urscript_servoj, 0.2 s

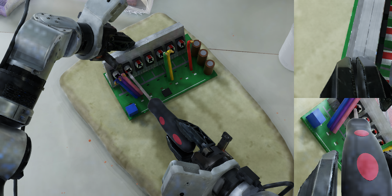R joints -50 -88 75 -53 24 19 -23, 263 -67 143, 74 61 -29, 56 -31 77, 26. L joints -81 24 -30 48 -31 56 -41, 437 18 118, 40 -61 -68, -71 -68 19, 0. Camera 79 -29 682, 40 2 -92, 4 -100 0
servoj([-0.8727, -1.5403, 1.3009, -0.9296, 0.4206, 0.3362, -0.3976]) # right
rq_move(174) # right
servoj([-1.4132, 0.4196, -0.5207, 0.8460, -0.5497, 0.9847, -0.7096]) # left
rq_move(255) # left

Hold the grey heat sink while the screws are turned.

servoj([-0.7938, -1.5310, 1.2623, -0.8636, 0.7145, 0.0891, -0.4681]) # right
rq_move(207) # right
servoj([-1.3764, 0.4032, -0.5382, 0.8511, -0.5553, 1.0308, -0.7092]) # left
